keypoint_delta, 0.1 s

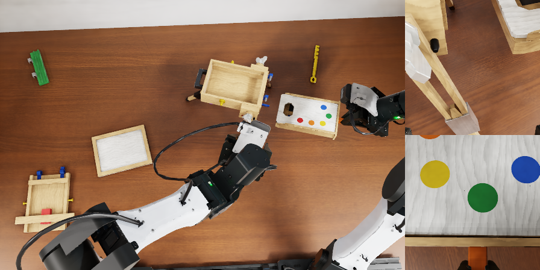R 358 764 340, -54 84 11, 26 4 97, 9. L 122 764 282, 39 55 73, 90 -6 -43, 62. Camera 896, 0 93 37, 100 0 0

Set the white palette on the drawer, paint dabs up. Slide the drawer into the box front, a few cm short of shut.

R495486508485486523480483507 L496518488488476532475459524
